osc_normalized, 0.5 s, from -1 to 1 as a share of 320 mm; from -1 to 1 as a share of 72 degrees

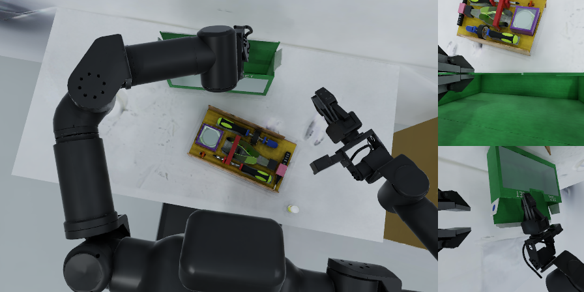R 444 -180 284, 74 67 -10, 15 -1 99, 27. L 495 37 210, 1 -21 -98, 100 8 0, 3. Camera 153 29 1191, 13 3 -99, 17 -98 0

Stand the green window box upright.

[0.000, 0.000, 0.000, 0.000, 0.000, 0.000, 0.51, -0.006, -0.126, -0.016, -0.004, 0.000, -0.087, 1.00]
